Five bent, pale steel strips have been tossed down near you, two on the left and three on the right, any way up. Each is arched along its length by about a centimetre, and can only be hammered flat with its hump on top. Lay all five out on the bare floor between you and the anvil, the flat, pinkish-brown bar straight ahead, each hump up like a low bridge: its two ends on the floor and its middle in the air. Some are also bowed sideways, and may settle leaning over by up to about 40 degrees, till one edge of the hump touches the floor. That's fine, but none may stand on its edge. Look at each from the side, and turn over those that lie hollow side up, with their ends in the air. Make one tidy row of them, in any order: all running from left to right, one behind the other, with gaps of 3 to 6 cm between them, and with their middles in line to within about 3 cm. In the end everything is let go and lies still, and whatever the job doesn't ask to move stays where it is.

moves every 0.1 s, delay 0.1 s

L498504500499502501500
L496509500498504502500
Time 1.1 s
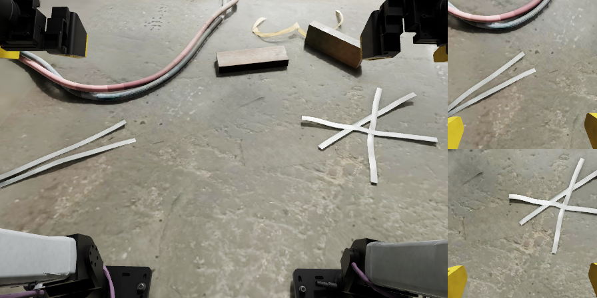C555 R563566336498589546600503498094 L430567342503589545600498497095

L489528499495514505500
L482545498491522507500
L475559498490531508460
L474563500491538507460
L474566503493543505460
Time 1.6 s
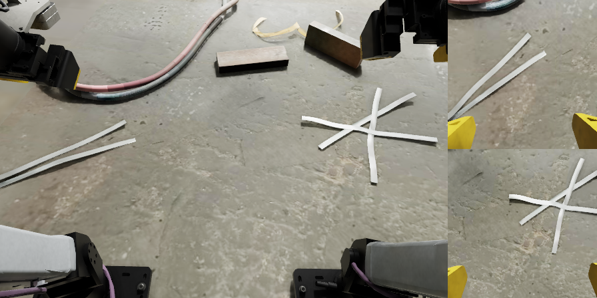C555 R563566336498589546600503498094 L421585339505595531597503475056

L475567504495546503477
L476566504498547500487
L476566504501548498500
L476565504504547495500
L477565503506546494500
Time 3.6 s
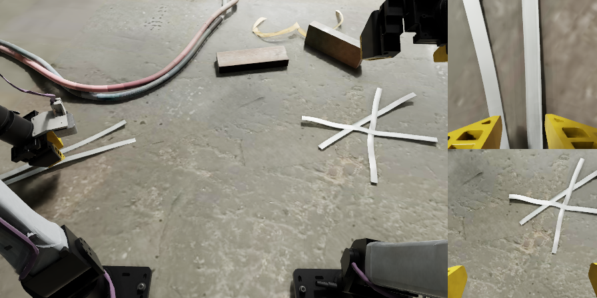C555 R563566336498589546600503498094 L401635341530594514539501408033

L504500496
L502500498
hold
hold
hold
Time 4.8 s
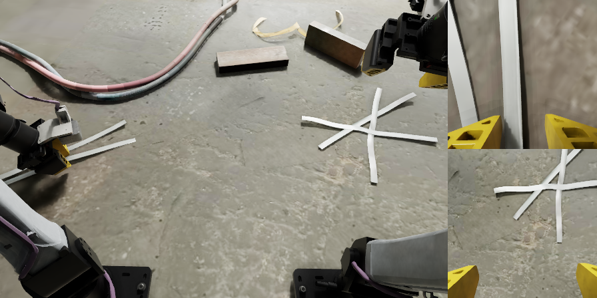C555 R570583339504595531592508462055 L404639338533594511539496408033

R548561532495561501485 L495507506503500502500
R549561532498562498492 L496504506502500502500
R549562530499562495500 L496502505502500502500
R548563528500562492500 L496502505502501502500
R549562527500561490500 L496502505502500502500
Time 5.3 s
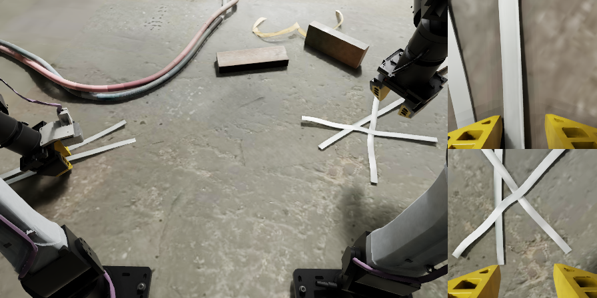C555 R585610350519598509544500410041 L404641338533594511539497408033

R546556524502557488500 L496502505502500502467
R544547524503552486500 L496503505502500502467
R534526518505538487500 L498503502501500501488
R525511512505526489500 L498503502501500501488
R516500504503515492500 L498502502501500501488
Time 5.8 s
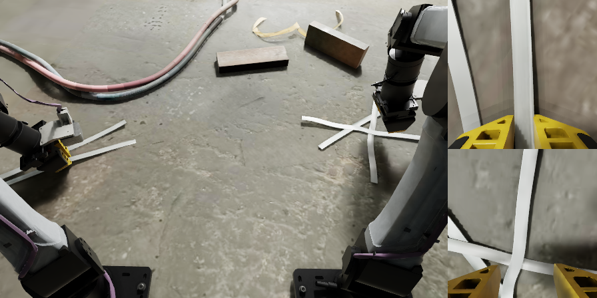C555 R597631357528596494490496401041 L403641339533594512539498408014

R512497502502509494500 L498502502
R510499500500505495500 L499501502
R509501498499503496500 L499500501
R509501498498502496500 L499488501
R508501497498502497500 L499477501
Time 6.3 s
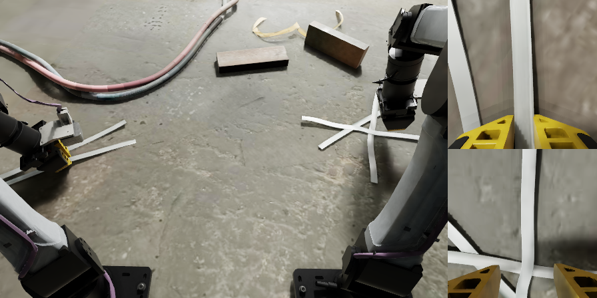C555 R598630359531595495484500401041 L403641339533594512539498408014

R507501498498502497500 L498464502
R504500498 L498450502
R502499499 L500451500
L502457497
L505471494
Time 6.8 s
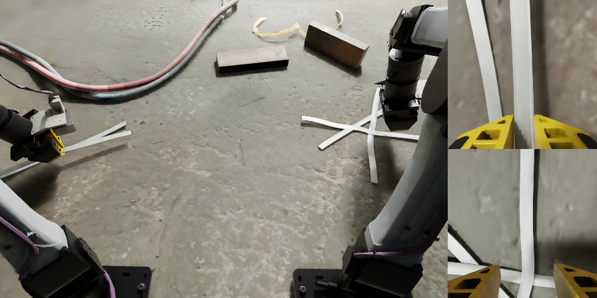C555 R600630358534594493482499402041 L401632341531594514539501408014

L505479493
L504481495
L502481497
L502482498
L501482498
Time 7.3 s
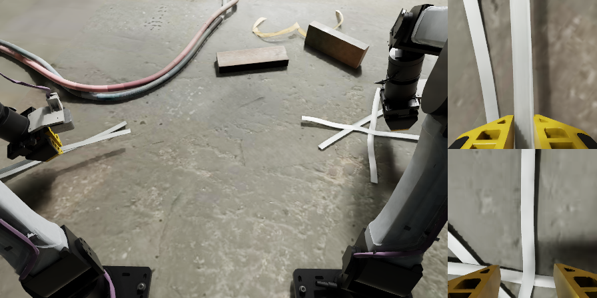C555 R600630358534594493482499402041 L402631340533594512539498408014

L501483499
L500488499
L501495499
L501500498
L501502499
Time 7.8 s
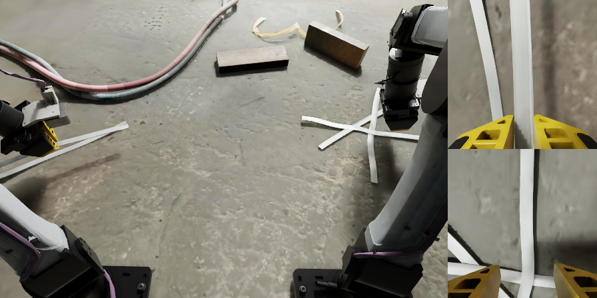C555 R600630358534594493482499402041 L403626340532594513539499408014

hold
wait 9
R500505500 L501501500
R500509500 L502501501
R499523499 L510501504499502500490
R499536498500499501500 L517500507
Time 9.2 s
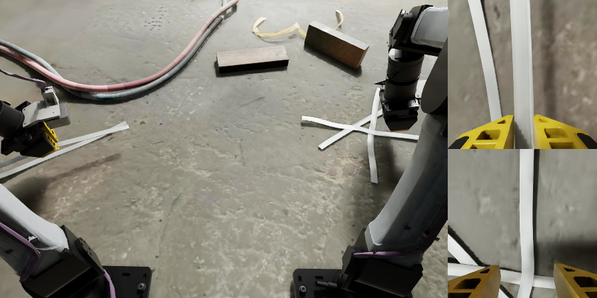C555 R600631358534594493482499402041 L403626340532594513539499408013

R499538497 L534500513499504501490
R499533499 L545500517499505501490
R501520503 L559497524500506502490
R501510504503499500500 L566496529501505502490
R500506502 L573496532501505502490
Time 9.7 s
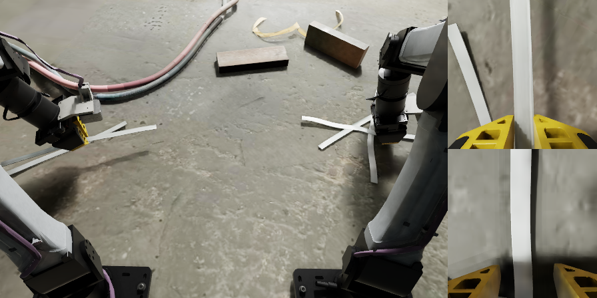C555 R600641358533594492482498402041 L424628346533594506527497404013

R499506499 L575496534501504502490
R499506497 L576496536502503501490
R498506497 L575497541502503501490
R498506497 L575500543502502501490
R498505497 L576503542501503500490
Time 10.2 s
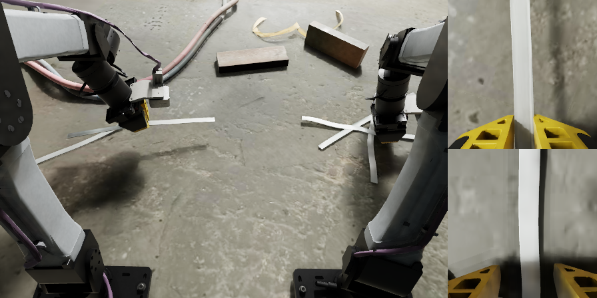C555 R600641358534594493482499402041 L458626358532595503512499401013

R498506497499499501460 L577502541501503500490
R498506497500499501460 L578501541501504500490
R498506495499499501483 L575501537500504500490
R498506496499499501488 L572502532498504500490
R498506496499500501488 L560504525497503500490
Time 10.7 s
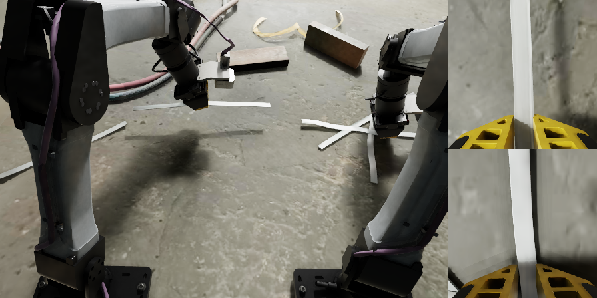C555 R600641359534594494483500401013 L491626374534594502500502400013

R498506496499500501488 L551506520496502501490
R498505496 L535510511496501501490
R498503496 L524514507496501501490
R498492496 L511522501496500502490
R498481496 L506528501497499501490
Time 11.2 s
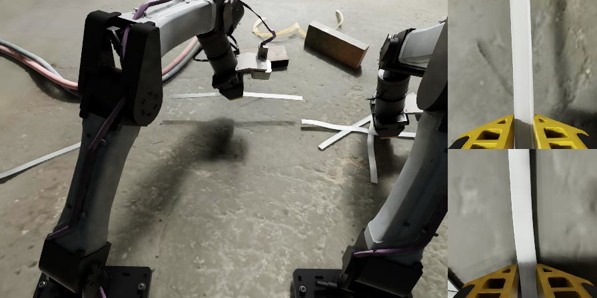C555 R600641359534594494483500401013 L507628380534594499496501400013

R498467496 L503530501
R498454497 L503532501
R501452502 L504527504
R502455504504500499490 L505521506
R501465502503500499490 L505515506
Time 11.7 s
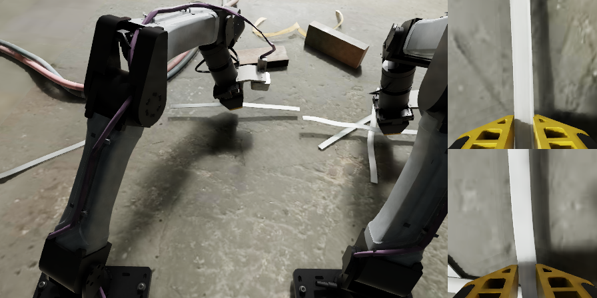C555 R600635358533594491483496401013 L506636379533594497497498400013

R501474501 L505512504
R501478501503500499490 L504512503
R502479503504500499490 L504511502
R502479504505500498490 L503511502
R502479505505500498490 L503511501
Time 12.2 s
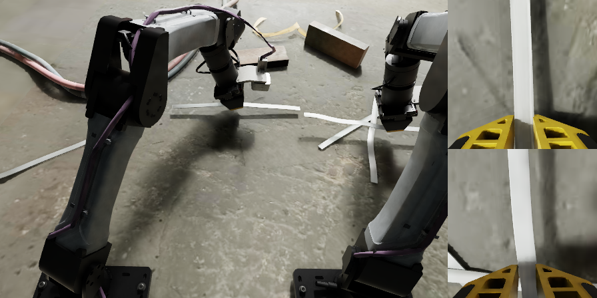C555 R599633357532594490483495402013 L507636379534594498497499400013

R503481505504500498490 L503510501
R502486504503500499490 L502507500
R502493502 L502503500
hold
R500502499
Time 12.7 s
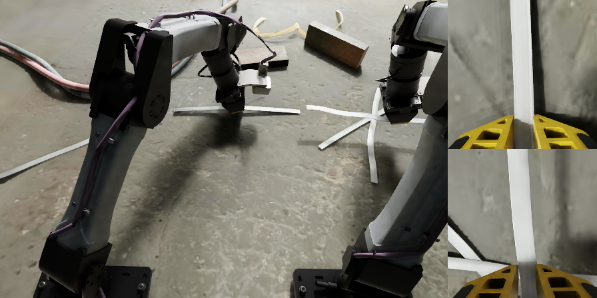C555 R600628358533594493483499401013 L507639379534594497497498400013

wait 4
R500500501 L500501501
R500498501 L500503502500501499490
R500490501 L501506502500501498528
R500482500 L501508503500501498528
R500475500 L501507502500501498521
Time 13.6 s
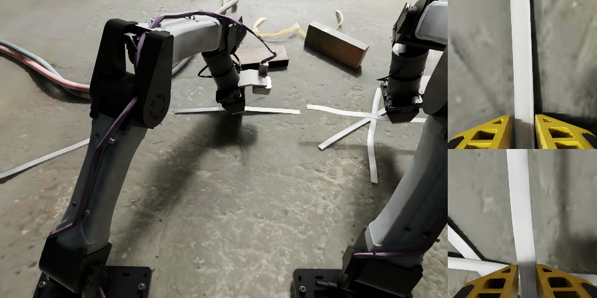C555 R600626358533594493483499401012 L508640380534594498497499400039

R499470498 L500506500
R499469496 L500505499
R498470495 L499503498
R498478494 L499491498
R498485494 L499478498
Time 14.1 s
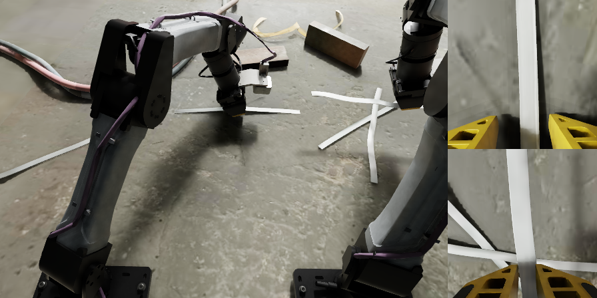C555 R601615360534594494483500401012 L508640381535594499497500400039

R493492495501499502490 L498465497498496496525
R488494498505499503490 L497455495498490493525
R467492502517495508490 L492456487495476486513
R447491505527492513490 L488452485495464479500
R427489513538486519490 L488450489494455471500
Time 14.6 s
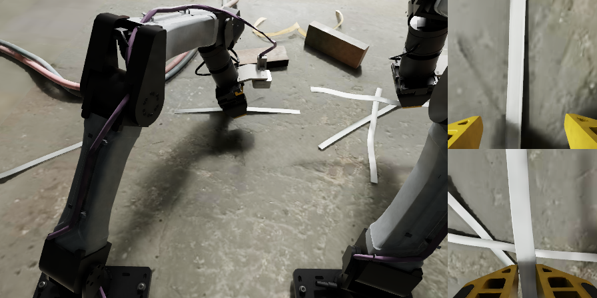C555 R594613355528596503485507401012 L505633373540592497514491401064

R416485525546482523490 L493449499496451466500
R412484533549478527490 L497451504494452462500
R411483536549476529490 L498452503492454460500
R410480538549472530490 L498450503490458459500
R408476537549468531490 L497448502489462458500
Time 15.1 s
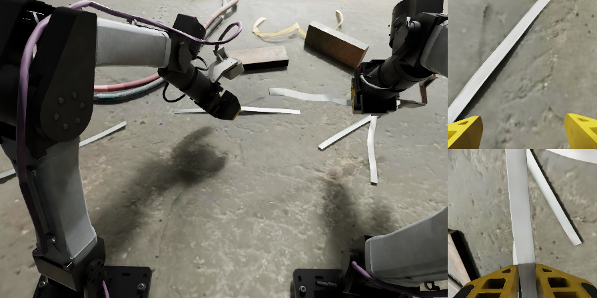C555 R561610357492585552500552415012 L499624365565574516560463429064

R406469535548464530490 L497446502488467457500
R405463533549460529490 L495445501487470457500
R403457529549457528490 L493446498485476457500
R403456525548454527490 L492445496485480457500
R406458518546452524490 L491445494484485459500
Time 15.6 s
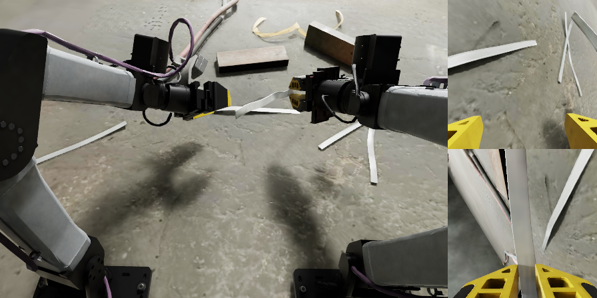C555 R527607366441545567507586449012 L495615360583546531555421472064

R407457511546451522490 L490445491484488460500
R425458504540458517490 L489445489484493462500
R443455501536466514490 L488446487483496464500
R468458497528478509490 L489448487485500469500
R484470494520487506490 L490451486487502473500
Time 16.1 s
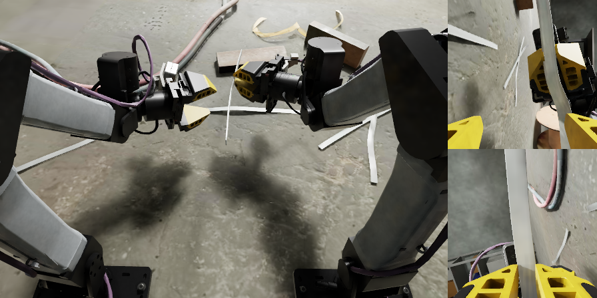C555 R501600371410510543504599484012 L490605355592519534518402507064

R492484493512492504490 L495459490493503481500
R494493494508495503490 L500467493498502487500
R495496496506496502490 L513475500503502492500
R496498496504497502490 L523482506505501496500
R497500497503497501490 L531487510506500498500
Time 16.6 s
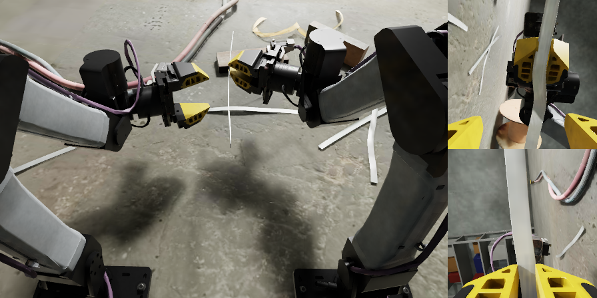C555 R500596370408505539502600492012 L492597352595508529502402519064

R498498498503498501490 L533489517506498498500
R498498498 L522487519507495498500
R499498499 L513486517507494498500
L503486514507494499500
L500486512508496499500
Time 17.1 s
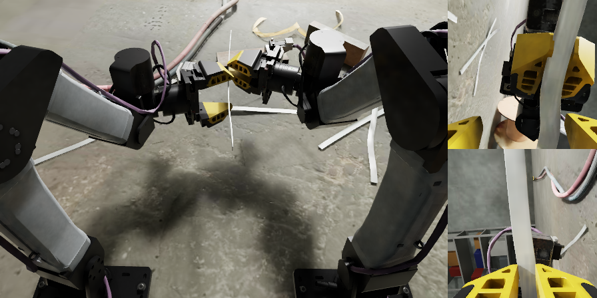C555 R499595369407502537501600495012 L501598355596508528502402520064

R500502500 L500486510507497499460
R500502500 L501487509507497499460
R500502500 L501489508507497499460
R500498500 L500495505504497500476
R500496500 L500498504501498500485
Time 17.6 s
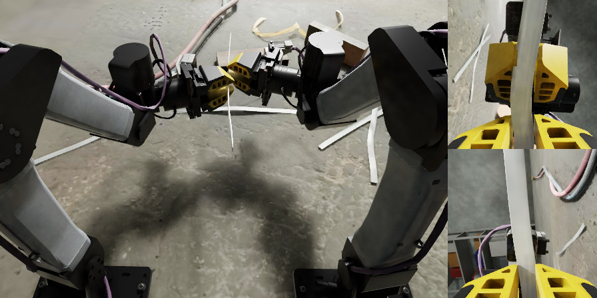C555 R499597369407504537500600491012 L502595356595505530501401513014

R500496500504500499490 L500499504499498500487
R500496500504500499490 L500499503499498500488
R500496500504500499490 L500499503499498500488
R500496500504500499490 L500499503
R500496500504500499490 L500499503
R500496500504500499490 L500499503
R500496500504500499490 L500499503
R500496500504500499490 L500499503
R500496500504500500490 L499498503
R499496500503500500490 L499498503
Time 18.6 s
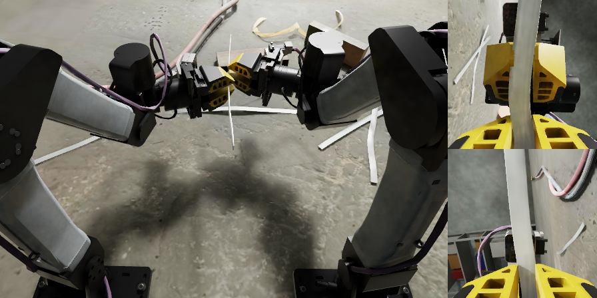C555 R500597369407504537501600491012 L502595356595505530502401513014

R499496500503500500490 L499498503
R499496500503500500490 L499498502
R499496499503500500490 L499499502
R499496499 L499499502
R499497499 L499499502
R499497499
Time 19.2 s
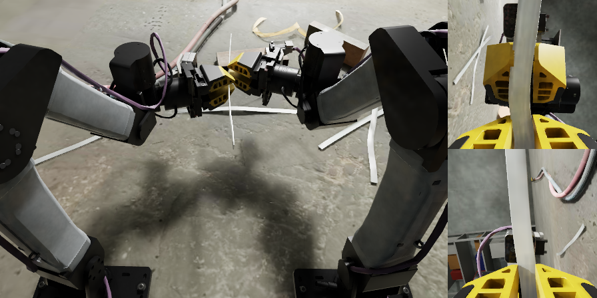C555 R500596370408504538501600492012 L502595357595505530502401512014

R499498499
R499498499
R499498499
R499498499
R499498499
R499498499
R499498499
hold
R500499498501499500529
R501499498501499500529
R502500498498499501521 L500502499
R505507500490500502500 L502499493505504500490
R513508497487501502500 L502501491507505501490
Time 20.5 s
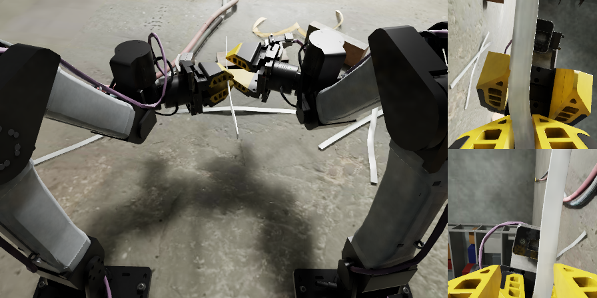C555 R499594369407500538503600507040 L501595359593506535499402519013

R521509494485501502500 L502501491507506502490
R541516490486508498500 L503502492510505506490
R558523490486516495500 L503502494513503510490
R575540492484528485500 L504499497520503518490
R582555495481536479500 L504492500527502524490
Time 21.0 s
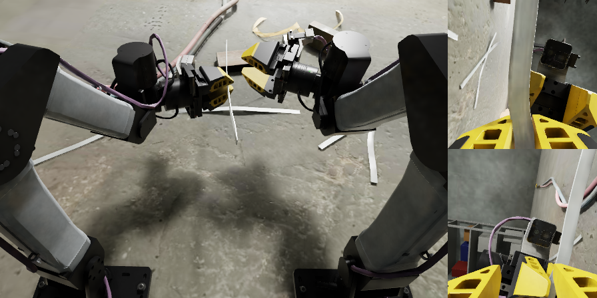C555 R512590364412501547511597520040 L501599358593514534509402516013

R585567495477540470500 L506486504533505529490
R589578494473541465500 L506487506535507533490
R592588490466538460500 L504498506534511536490
R595595483460535458500 L503508504532514539490
R595595476454529456500 L502520502530519540490
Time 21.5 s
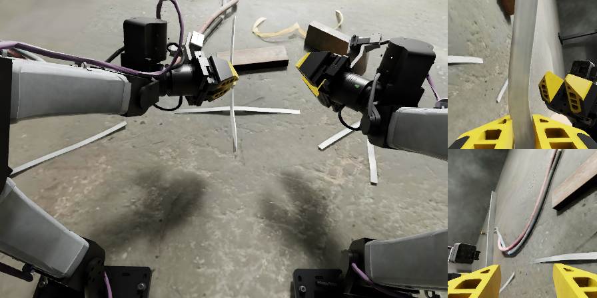C555 R543599365450532581562578507040 L504597361586536536545413480013

R595587470451524455500 L502527502529523541490
R593582464446515456500 L502536503527528541490
R592585457440511459500 L501543502525531542490
R579582450440507468500 L501542501524536540490
R565573444442504476500 L501539501523541539490
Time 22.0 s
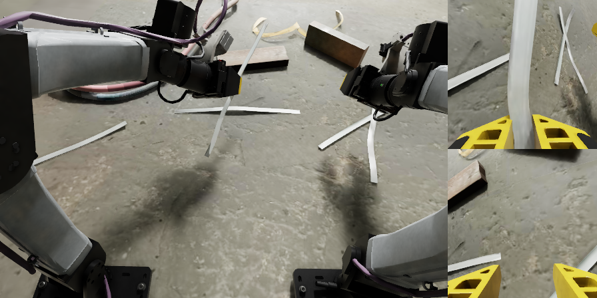C555 R578616367499575567595522477040 L505609362570567526567453442013

R540557445454505488500 L501536502521546537490
R522544450464507497500 L501536502518549536490
R509535453472510504500 L500537500514551533490
R504531459477512507500 L499538498511553531490
R503529463479513508500 L497538496507544524490
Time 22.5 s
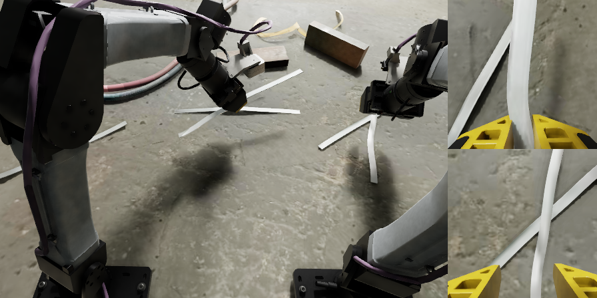C555 R588623362512587549598497480040 L506623366545589510535492407013

R502529464480514509500 L496537494504536517490
R501529465481514510500 L496535493501523510490
R499526466482513510500 L499533496501514505490
R496520470485511509500 L503524499501509501490
R493513476489509508500 L505519500501506499490
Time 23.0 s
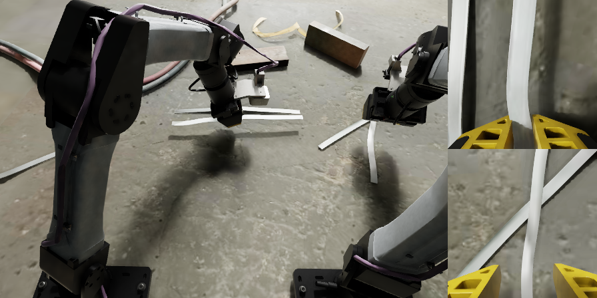C555 R590628358513591539597497474040 L503636364531595501509498400013

R492508482492506506500 L506514500501504498490
R493506486493504505500 L506510499501503498490
R495505489495502503500 L505508499500503498490
R496503493497501502500 L506506499500503498490
R498502496 L506505499500503498490
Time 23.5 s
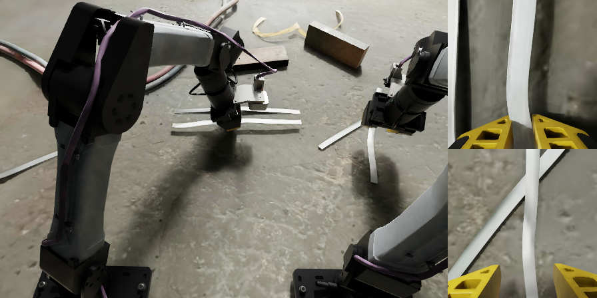C555 R589630354510594532595500468040 L503638365531595501507499400013

R499501498 L506505498500503498490
L505505498499503498490
L504505497
L503503497
L502500498
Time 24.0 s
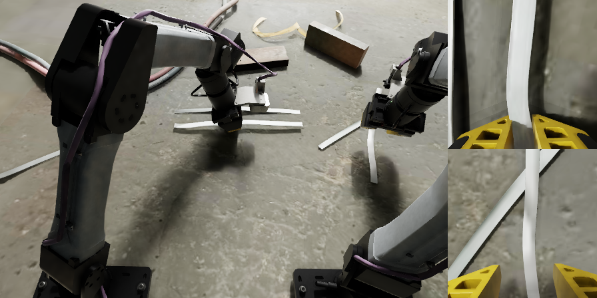C555 R588630353510594531595501468040 L504640365532595500505499400013

L502498499
hold
hold
hold
hold
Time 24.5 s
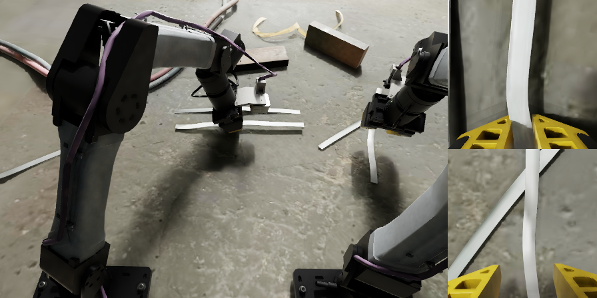C555 R588630353510594531595501468040 L505640364533594500504498400013

R500505500 L499499500
R500509499 L498499500500501501490
R501522499 L495499501500502501490
R502533499 L493499501500503502490
R503535501 L494501501500503502490
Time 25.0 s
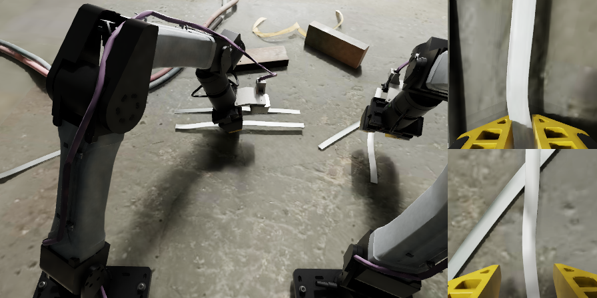C555 R588635352510595531595500468040 L505640364533594499502499400013

R503529503 L495503501
R504514507503499499500 L496504502500501501528
R504506508503499498500 L496506502500500501528
R502505505 L496505502500499501521
R500505502 L496506502
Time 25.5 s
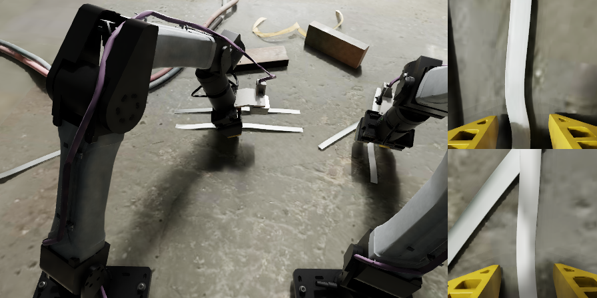C555 R589641352510594532595500468040 L505640364533594499500499400039

R500505501 L496504501
R499505500 L495503501
R499505500 L495491500
R499505499 L495478501
R498505498499499501460 L490464501
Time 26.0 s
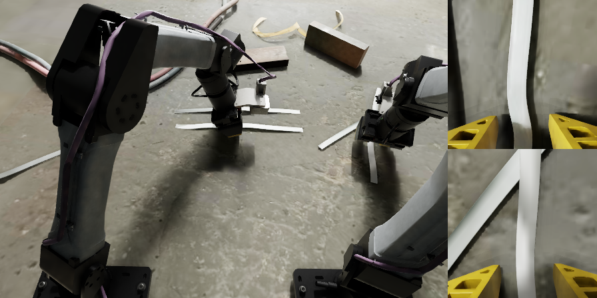C555 R589641353511594533595500469040 L505639364532595499500498400039

R498506498499500501460 L485452503
R498506496498500501483 L468450503
R498506496498500501488 L454450502
R498506496498500501488 L443454501
R498506496498500501489 L440459499
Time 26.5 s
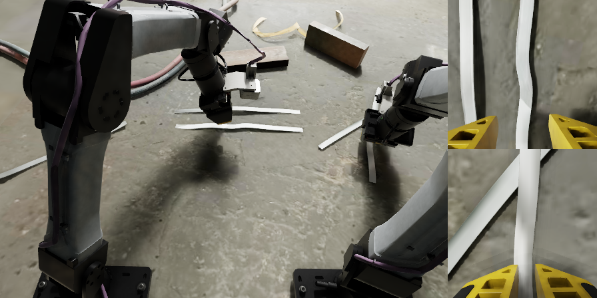C555 R590641354511594533595500469012 L494626366533594500502499400039

R498504496 L446467495
R498503496 L453472491498503501500
R498492496 L470479490498503501500
R498481496 L483483491499503501500
R498467496 L493484494
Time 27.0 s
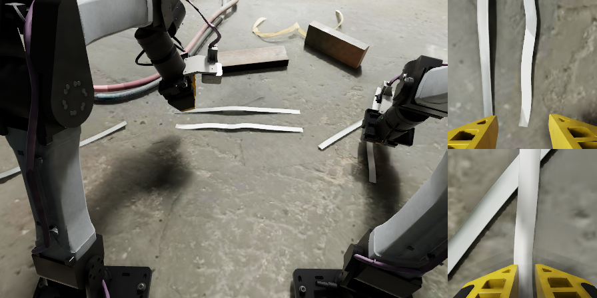C555 R589641353511594533595500469012 L477620367532595498503497400039

R498454497 L497483496
R500452501 L497483498
R502454505504500498490 L498483499
R502465506505500498490 L498483499
R502474504504500499490 L498483499
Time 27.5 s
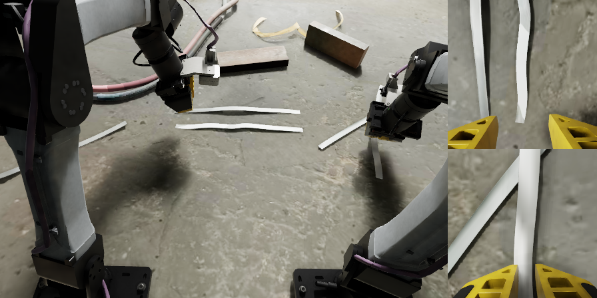C555 R588634351508596528595500469012 L477620366531595497501496400039

R502477505504500498490 L498485500
R503476507506500498490 L499490500
R504475509506500497490 L499497499
R504475510507500497490 L499502499
R504477510506500497490 L499503499
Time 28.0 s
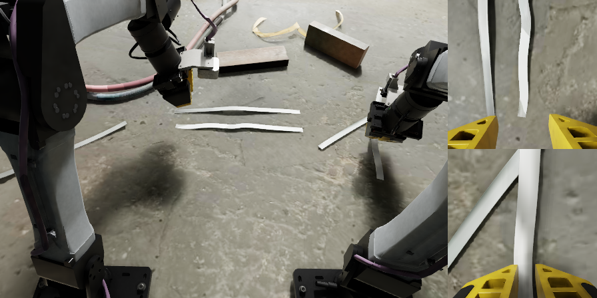C555 R588632351508596527595501469012 L477615366532595499501499400039

R503484507505500498490 L500503500
R501494503 L500503500
L500503500
R499503499 L500503500
R499502499 L500503500
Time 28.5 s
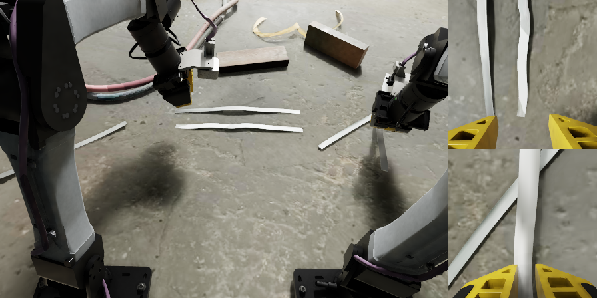C555 R589628353510594532595500469013 L477615366532595499501499400039

R499502499 L500503500
R500502499 L500503500
R500502499 L499503500
R500502499 L499503500
R499502499 L500503500
R499502499 L500503500
R499502499 L500503500
R500502499 L499503500
R500502499 L500502500
R499502499
R499502499
R500502499
R500502499
R495499499502501502490 L500500500500497499500
R490496500505502503490 L500500501500494497500
R470483503517506512490 L503496500501482491525
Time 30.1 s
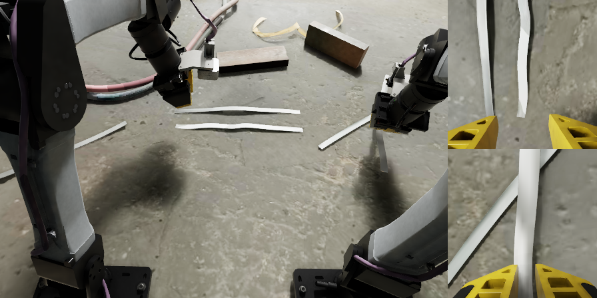C555 R588629351509595530595501469013 L476616365532595499502499400039

R453467508529510519490 L505490501502470485525
R434451515539511529490 L508479504502460477513
R424442522544510537490 L511468511504454471500
R420441524541506545490 L514464517503453466500
R418442523537501551490 L515466517500454463500
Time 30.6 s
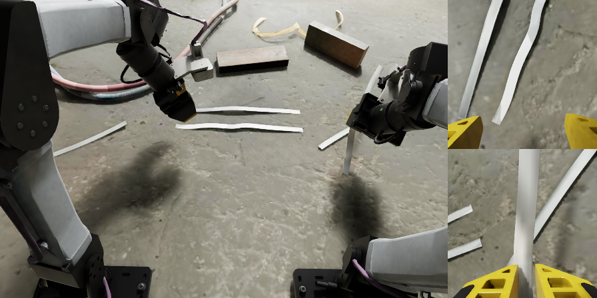C555 R564618350487577563584542466012 L477617361548587513544489411064

R417447522531494554490 L516467517497458460500
R415450520528488555490 L516466517495461458500
R414451518522480554490 L516462517493465457500
R415450516519475553490 L515459518493469456500
R416448514515469549490 L514457517491474455500
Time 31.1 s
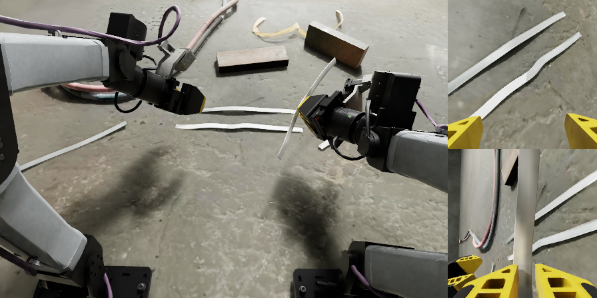C555 R532611354441539571541590485012 L481614361569565532570452446064

R416446508513464546490 L513456515490478455500
R419445504511462539490 L512455514489483456500
R424444501510461534490 L512454512489487457500
R446446500512470524490 L511453511488492459500
R470454496513480515490 L510456509487496460500
